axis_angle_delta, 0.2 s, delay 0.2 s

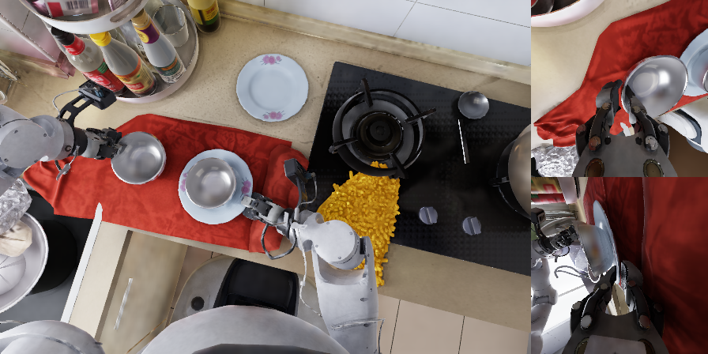R 288 100 29, 20 83 -52, -12 -50 -86, 7. L 337 407 55, 24 -27 -93, -25 -94 21, 5. Camera 230 40 807, 16 4 -99, 24 -97 0

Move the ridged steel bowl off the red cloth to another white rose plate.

right position: -0.3 -0.5 2.1; rotation: 0.98 -0.20 -0.04 17.4; gripper: 0.0
left position: 0.4 -1.4 2.6; rotation: -0.11 -0.99 -0.06 0.6; gripper: 0.0
